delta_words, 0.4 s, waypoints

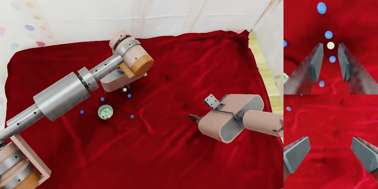R 195 582 184, -31 87 39, 77 -1 64, 67. L -48 660 295, -3 100 6, 88 0 48, 23. Camera 695, 2 93 38, 100 -2 0

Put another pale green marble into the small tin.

R right 0 open 1 L down 8 away 1 tipaway 0 open 1
